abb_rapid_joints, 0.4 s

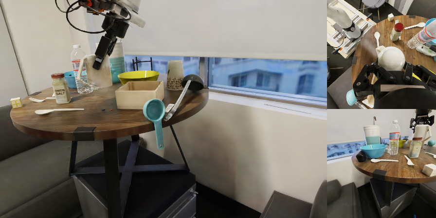R joints -13 7 -2 -101 17 83 35, 484 -51 132, -32 39 -86, 78 63 0, 79. Camera 62 -610 226, 76 55 -36, 57 -82 -5
MoveAbsJ [-13.4,6.6,-2.3,-101.2,17.0,83.1,34.7], vmax, fine, tool0;
g_MoveTo 79.1;

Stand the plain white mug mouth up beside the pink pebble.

MoveAbsJ [-17.1,-6.5,-5.9,-116.2,22.0,90.9,48.5], vmax, fine, tool0;
g_MoveTo 38.7;
